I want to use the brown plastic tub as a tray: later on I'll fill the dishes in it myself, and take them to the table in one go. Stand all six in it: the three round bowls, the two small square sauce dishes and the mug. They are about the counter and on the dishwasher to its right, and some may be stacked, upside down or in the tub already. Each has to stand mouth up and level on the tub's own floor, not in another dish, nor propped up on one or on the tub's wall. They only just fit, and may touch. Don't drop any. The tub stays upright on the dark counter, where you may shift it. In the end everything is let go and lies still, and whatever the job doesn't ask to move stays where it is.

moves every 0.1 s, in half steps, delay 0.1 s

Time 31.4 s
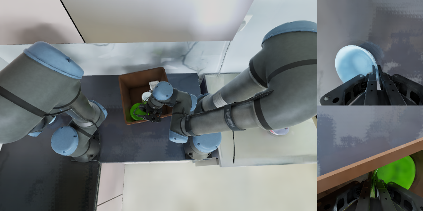C566 R484719331472596505405472510006 L345720331468594488588534532006

R506480500500500500514 L530452508500516500494
R512462499 L561462512500530500494
R512428499 L601468523500550498494
R510414499 L621466526500556498494
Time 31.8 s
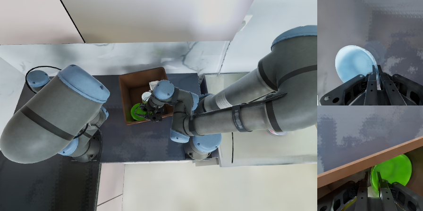C566 R485715330473596505404472510020 L352712333467594492592534521006

R510396501 L634462529500564498494
R514394503502502500500 L638460529500566498494
R545394513506506496500 L638458529500566498494
R573398523510508495500 L638454531500566500494
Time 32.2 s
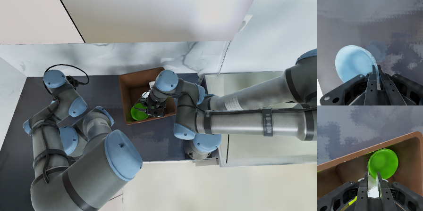C566 R488697331473596506404473511020 L376706338468594505593533484006

R608418529513512491500 L638454531500566500494
R626436531515514489500 L638454531500566500494
R642460530515516485500 L638454529500566498494
R644470528513514483500 L638456527500566498494
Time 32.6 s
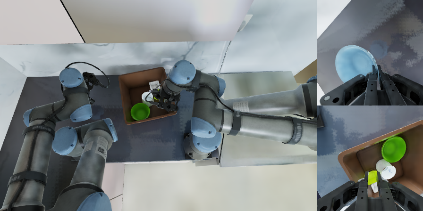C566 R508684336480597515404478516020 L402697344473595518578533447006

R647484524509514483500 L640458528500566500494
R649490520507514482500 L640462530500566500494
R651500514505514482500 L642466532500566500494
R652502510503512480500 L640468530500566500494
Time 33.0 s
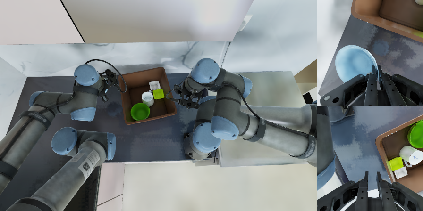C566 R535681340493597522404488523020 L427690349483595528550532420006

R648508504499512482505 L640480530500566500494
R644510502497512482505 L636488527500564500494
R635514497497512484506 L617516524500556500494
R629516493495510484500 L599536521500546500494
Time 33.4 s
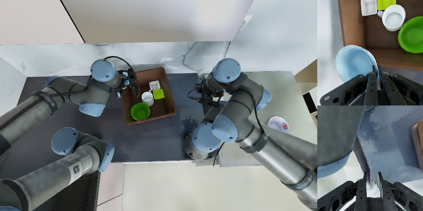C566 R562682341507597522405499531024 L452687354496595532514532406006

R627518489493510485500 L559552512500528500494
R629520487491510485500 L534554506498516500494
R634524481489512485500 L508534501
R638526477489512485500 L504516500
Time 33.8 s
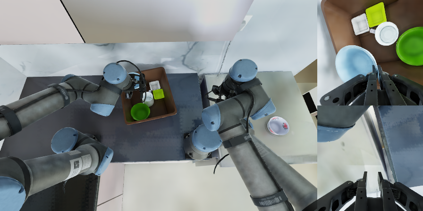C566 R585686339517597517407510537025 L463695357502595532497532405006

R642530470485512487500
R645532468485512487500
R643536462481512489500
R641536459483512491500
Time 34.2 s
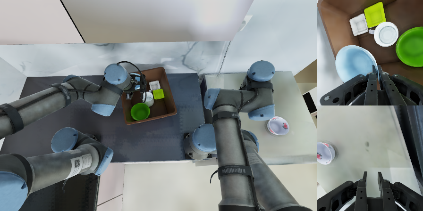C566 R611691334526596507412521542025 L463696357502595532496532405006

R639540455480512495500
R638542451480512495500
R628548451480512497505
R620552450480512499505
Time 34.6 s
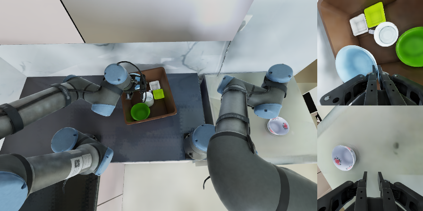C566 R636699326530595493416530546026 L463696357502595532496532405006

R587550462486510501500
R562546472490506501500
R527526488
R512512495
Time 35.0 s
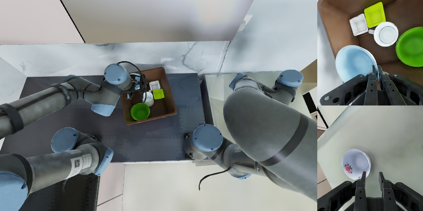C566 R651708319529594483419534547030 L463696357502595532496532405006

hold
hold
R506512496 L500518498
R511526493 L498536498502498500494
R513544487 L498558498
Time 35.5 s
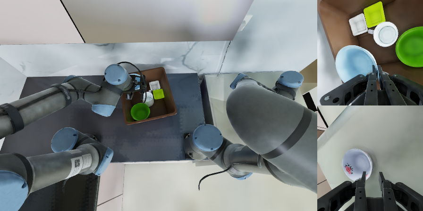C566 R652710319530594483419534547030 L463697356502595532497532405006

R513550487 L498566498502496500494
R513546487 L500566498
R513540491 L500560500
R511534493 L500550502
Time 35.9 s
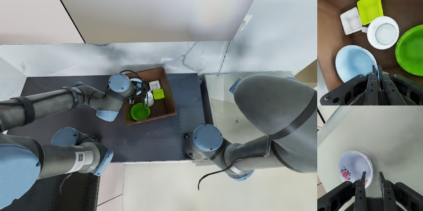C566 R655718317530594483419534547030 L463709356501595533498533405006

R509534493 L500544500
R504520494500500500470 L500530500
R502508496500500500470 L500522500
R500496498500500500471 L500516502
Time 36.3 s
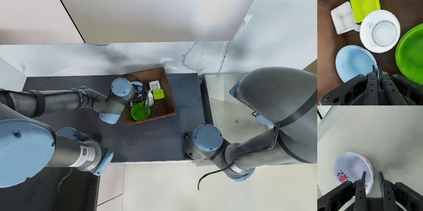C566 R656723316530594483419534547021 L463716356501595533498533405006

R500494500500500500488 L500518502
R500494500500500500494 L500510502
R502498500500500500494 L500504502
R502498500500500500494
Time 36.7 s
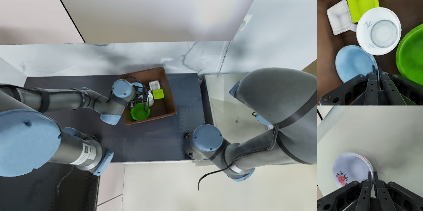C566 R656722315530594483419534547006 L463719356501595533498533405006

hold
R502478500 L500498502502498500514
R500458500 L500498502502498500513
R485428511504502500494 L500482496502500500513
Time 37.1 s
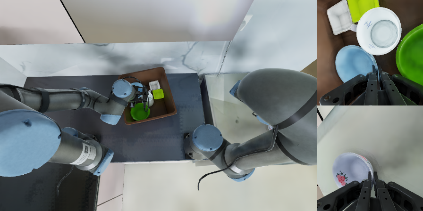C566 R656720315529594482419534547006 L463719356501594533499533406011

R471414520506504502494 L501468488
R433408542512510505494 L501444484
R406416554516514507494 L501434486
R381434564518518507494 L497418490500498500500
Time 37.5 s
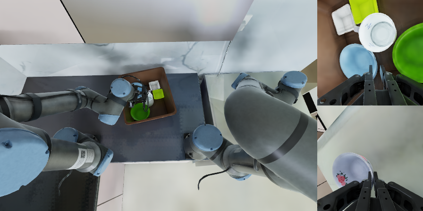C566 R649705320527595486420531552006 L463712354501594533498533406019

R377444564515518509494 L495412492498498502500
R370456561513518511494 L475418486490500503500
R366460557511520511494 L455432479484500505500
R364464553509520511494 L428450469474500504500
